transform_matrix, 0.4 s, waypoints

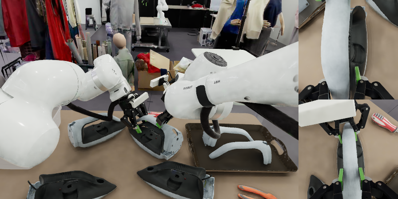R 547 -100 147, 35 32 -88, 72 -69 3, 34. L 621 -23 60, -28 -52 -81, -78 61 -12, 46. Camera -87 -20 625, 86 -3 -51, -1 -100 4
right matrix: 0.601 0.720 0.347 0.547 0.647 -0.693 0.318 -0.100 0.469 0.033 -0.882 0.147; gripper: 0.034
left matrix: -0.556 -0.781 -0.285 0.621 -0.598 0.614 -0.515 -0.023 0.577 -0.116 -0.808 0.060; gripper: 0.046

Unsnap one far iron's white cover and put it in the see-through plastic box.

right matrix: 0.598 0.724 0.342 0.540 0.653 -0.688 0.316 -0.105 0.465 0.034 -0.885 0.173; gripper: 0.001
left matrix: -0.555 -0.786 -0.274 0.616 -0.607 0.607 -0.513 -0.033 0.569 -0.118 -0.814 0.091; gripper: 0.056
